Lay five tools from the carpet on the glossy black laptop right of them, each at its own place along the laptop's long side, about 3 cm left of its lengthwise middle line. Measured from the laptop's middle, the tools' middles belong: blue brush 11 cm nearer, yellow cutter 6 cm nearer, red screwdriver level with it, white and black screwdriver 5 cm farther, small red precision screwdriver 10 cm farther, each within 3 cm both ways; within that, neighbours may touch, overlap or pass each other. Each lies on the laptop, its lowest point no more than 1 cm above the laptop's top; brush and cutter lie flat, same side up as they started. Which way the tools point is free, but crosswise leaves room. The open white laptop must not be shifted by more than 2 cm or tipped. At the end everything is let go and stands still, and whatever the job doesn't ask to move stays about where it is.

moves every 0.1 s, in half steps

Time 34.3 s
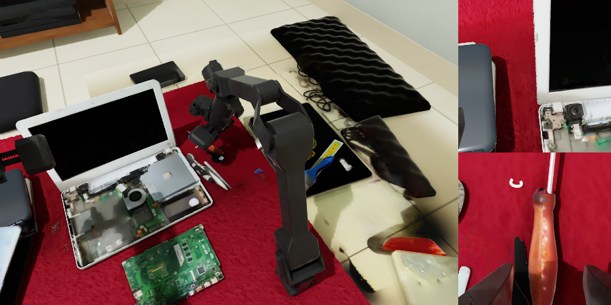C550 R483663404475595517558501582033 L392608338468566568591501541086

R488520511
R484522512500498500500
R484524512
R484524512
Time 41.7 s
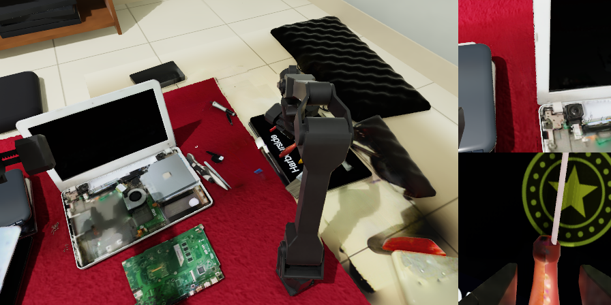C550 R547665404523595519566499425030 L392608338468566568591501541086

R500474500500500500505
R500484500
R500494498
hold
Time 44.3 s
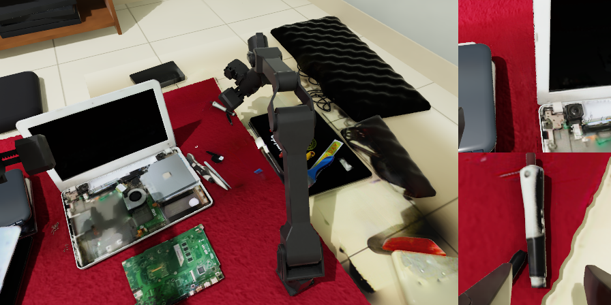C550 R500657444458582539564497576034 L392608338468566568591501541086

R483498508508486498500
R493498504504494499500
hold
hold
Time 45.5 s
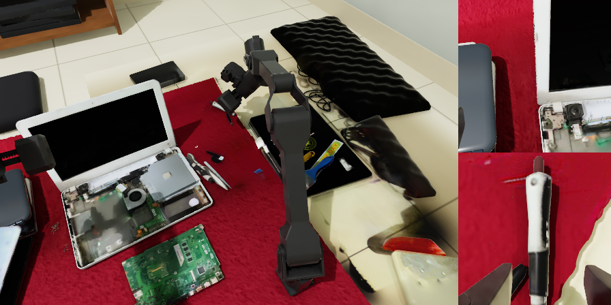C550 R497661446457582537560496580034 L392608338468566568591501541086

R493518506
R493520506
R493522506498498498500
R491528506
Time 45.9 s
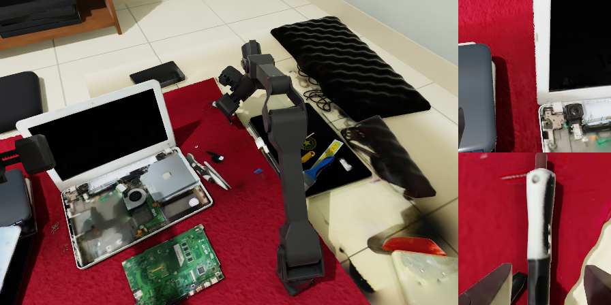C550 R496666447457583536559495581034 L392608338468566568591501541086

R489526508499496496500
R493518506
R491518508
R488520511
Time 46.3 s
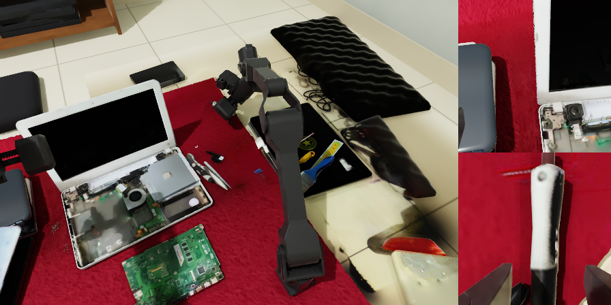C550 R494670449458584535557495582034 L392608338468566568591501541086

R488524511
R489520508
R491514508
R493508504500500500495
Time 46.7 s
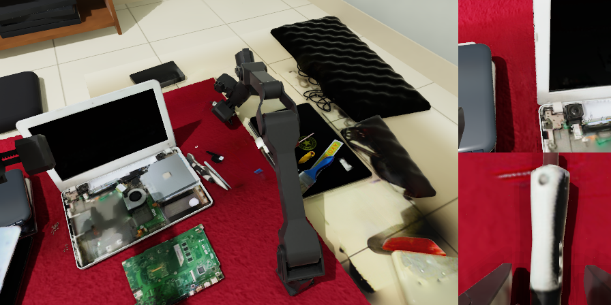C550 R492674450458584535557495582033 L392608338468566568591501541086

R496502503500500500495
R498500500500500500490
R498500500500500500490
R500504498498500500495
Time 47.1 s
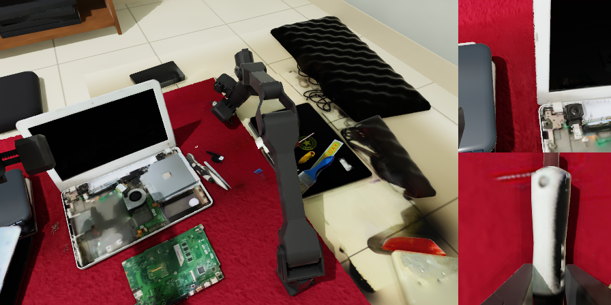C550 R492674450458584535558495582016 L392608338468566568591501541086

R498500500500500500492
R500500500500500500491
R500502500500500500493
R502488498500500500494
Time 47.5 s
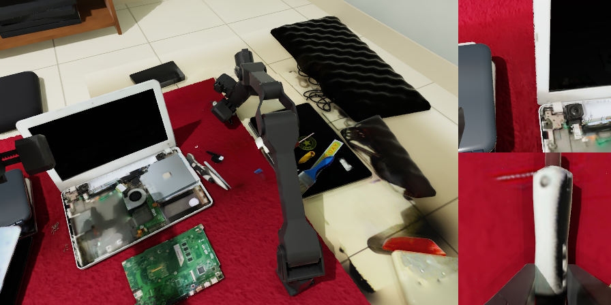C550 R492674450458584535558495582012 L392608338468566568591501541086

R505476495500500500495
R505470495500500500495
R507468494500500500505
R507468494
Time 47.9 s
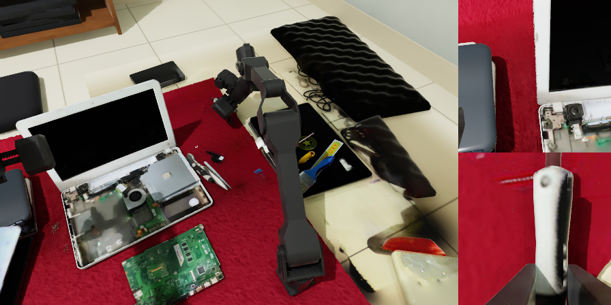C550 R493669449459584534558496581012 L392608338468566568591501541086

R505470493
R507470492
R507472494
R502484498
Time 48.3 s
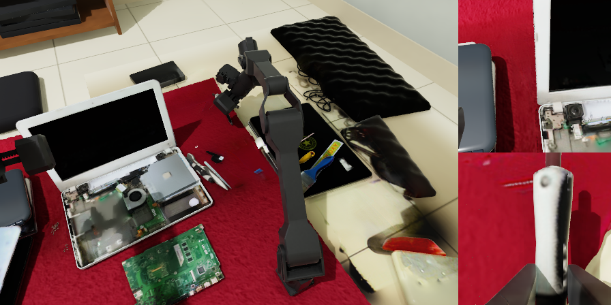C550 R495664448458584534558496581012 L392608338468566568591501541086

R500492500
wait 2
R502498500
R510500498498508500500
R519500494496518499500
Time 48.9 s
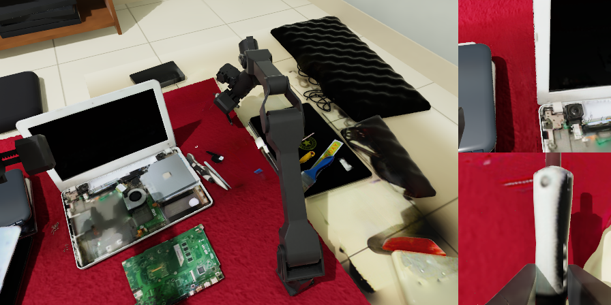C550 R495663448459585535560496580012 L392608338468566568591501541086

R530504489491530498500
R540504487489538496500
R547506482489544496500
R552506477491550496500
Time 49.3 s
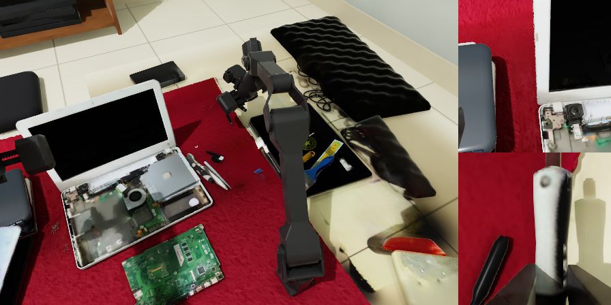C550 R504664445472588538579499561012 L392608338468566568591501541086

R559506471491556496500
R564506466491562496500
R567504461495564495500
R568504455497566496500
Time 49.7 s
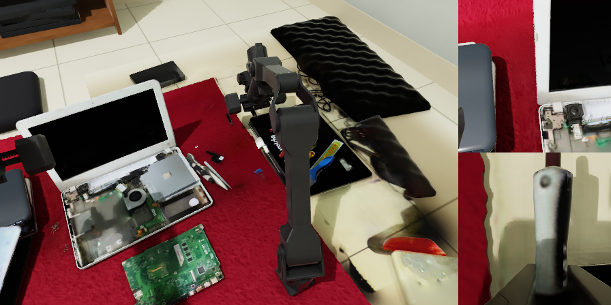C550 R516664438494591541597497522012 L392608338468566568591501541086

R569504451500566498500
R568502447504564497500
R568502447507564496500
R562500446509560496500
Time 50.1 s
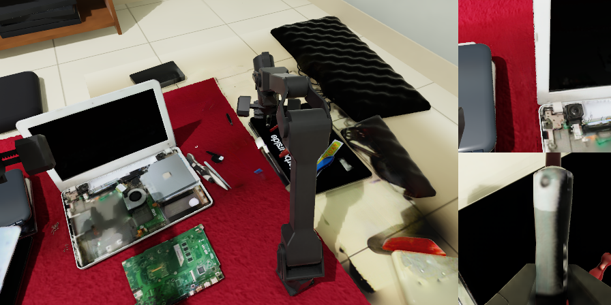C550 R530664427516589542597493478012 L392608338468566568591501541086

R555500450509554496500
R551500452510548498500
R544500456510540498500
R535500462510534498500
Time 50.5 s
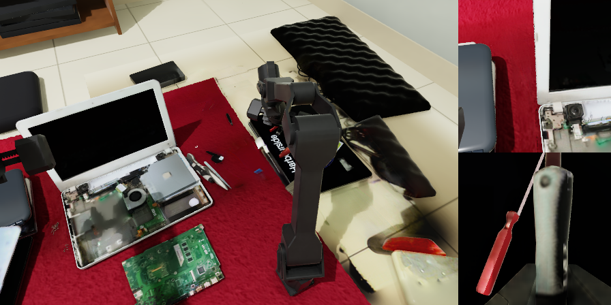C550 R539664418531586541585493448012 L392608338468566568591501541086

R525500472507524496500
R515498483504514499500
R507498494
hold
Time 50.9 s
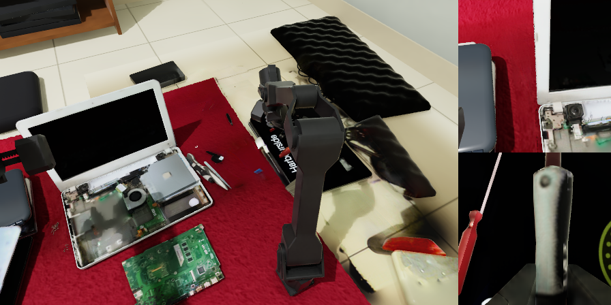C550 R542663415536584540580494441012 L392608338468566568591501541086

hold
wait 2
R498512500
R500526500
R500530500
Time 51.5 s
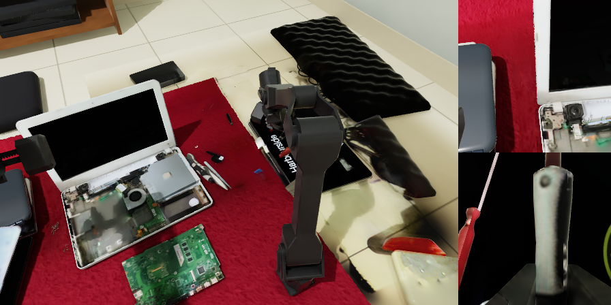C550 R542666415536584540580494441012 L392608338468566568591501541086

R500528500
R500516500
R500512500
R500512500
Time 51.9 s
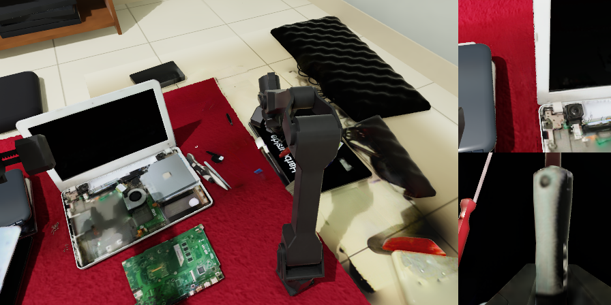C550 R542669415536584540580494441012 L392608338468566568591501541086

R500512500
R500508500
R500504498500500498518
R500500498500500500518
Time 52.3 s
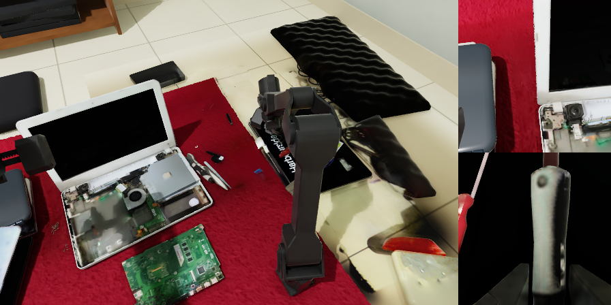C550 R542671415536584540580494441025 L392608338468566568591501541086

R500498500500500500511
R502496500
R500486500
R500474500
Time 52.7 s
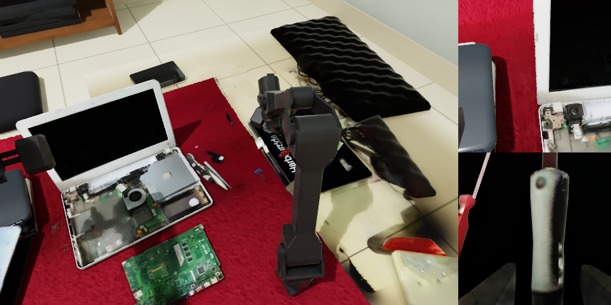C550 R542669415536584540580494441030 L392608338468566568591501541086

R500468500
R502470500
R500472500
R500474498
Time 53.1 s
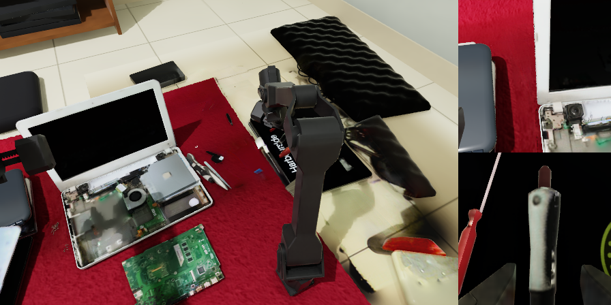C550 R542663415536584540580494441030 L392608338468566568591501541086

R500484498
R502494500
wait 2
R500496500
R500488500499504504500
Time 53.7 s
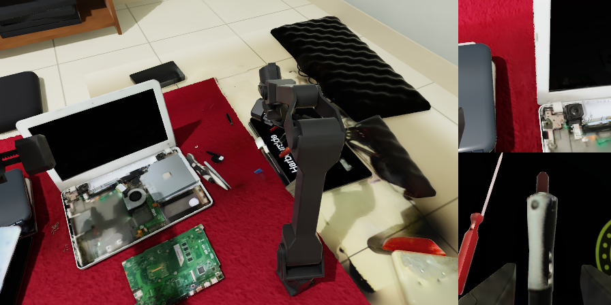C550 R542662415536584540580494441030 L392608338468566568591501541086

R502476500495508507500
R503466495494512509500
R503456493493514514500
R503448487491516516500
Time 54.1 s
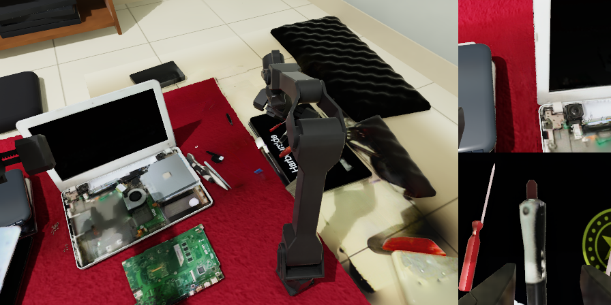C550 R542654415533588533575497434030 L392608338468566568591501541086

R506440480491518516500
R505436474489520517500
R506434468489522517500
R504434462489522515500
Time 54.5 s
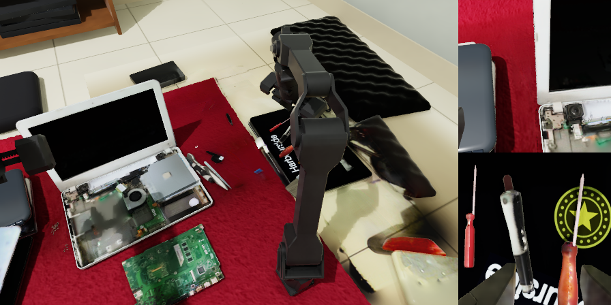C550 R543641410527594523565500424030 L392608338468566568591501541086

R504440460489522515500
R502444461491520514500
R501454465492516510500
R500466471493512508500
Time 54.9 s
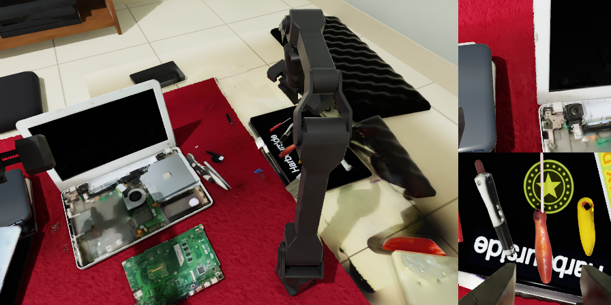C550 R544630402522597513554499416030 L392608338469566568591501541086

R500480482497506505500
R501492494
hold
hold
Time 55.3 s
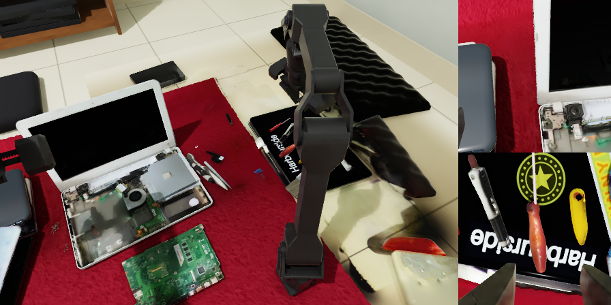C550 R544628401520597512553499415030 L392608338469566568591501541086

hold
hold
hold
hold
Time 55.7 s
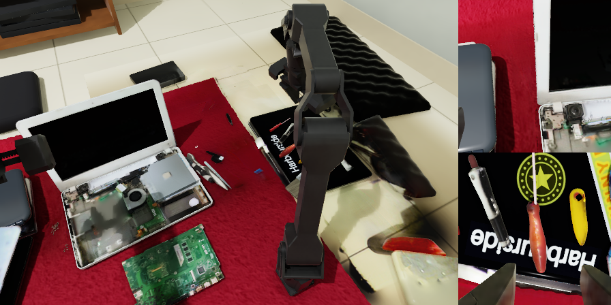C550 R544628401520597512553500415030 L392608338469566568591501541086

hold
hold
hold
hold
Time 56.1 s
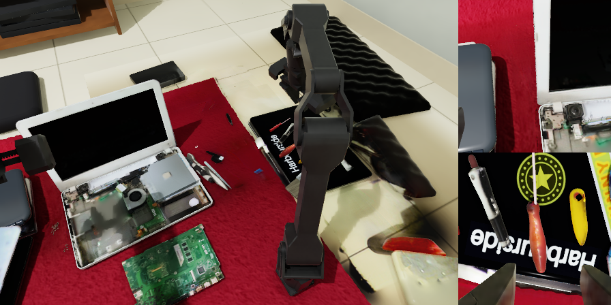C550 R544628401520597512553500415030 L392608338469566568591501541086

hold
hold
hold
hold
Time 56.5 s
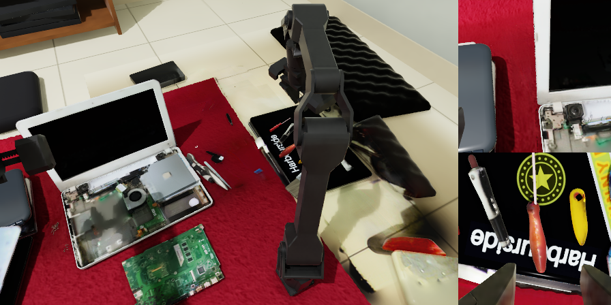C550 R544628401520597512553500415030 L392608338469566568591501541086

done
